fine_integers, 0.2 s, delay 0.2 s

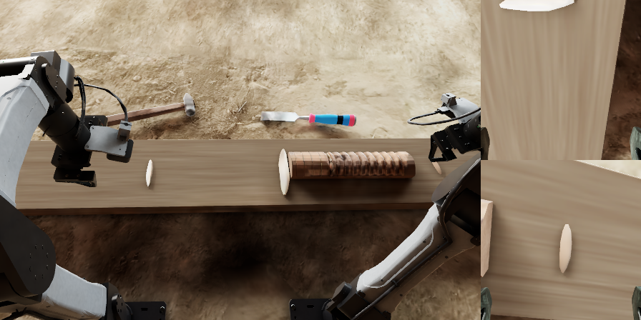R 340 -532 446, 6 -8 -99, 25 -96 10, 95. L 298 282 468, 1 -2 -100, -100 -1 -1, 96. Camera 2 1 1015, 48 -4 -88, -2 -100 4
34010,-53197,44550,30268,3844,826,9536,29773,28180,46790,22208,-22089,410,9619

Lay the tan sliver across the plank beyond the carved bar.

34142,-54446,43242,30389,2266,1134,9606,29796,28195,46779,22223,-22085,402,9574
